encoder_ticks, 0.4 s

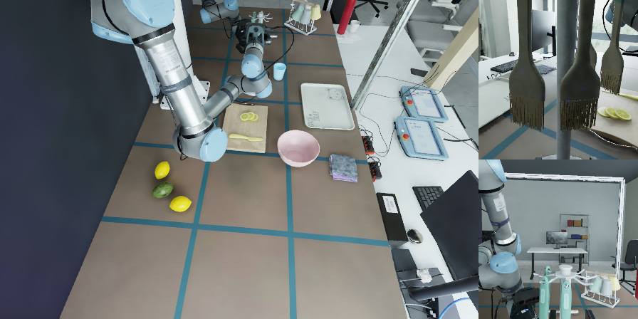R joints 37 -57 95 7 114 24, 403 2 410, 5 100 -7, 100 -5 0, 31. L joints -21 -97 -123 20 -279 160, 379 195 171, 47 -81 -36, -87 -50 0, 48. Camera 405 -1138 1005, -4 57 -82, 100 8 1
2474,1394,3130,2131,3347,2320,31,1811,940,651,2279,-1130,3872,48

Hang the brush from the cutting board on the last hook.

2474,1394,3130,2131,3347,2320,32,1818,1008,586,2275,-1137,3875,48
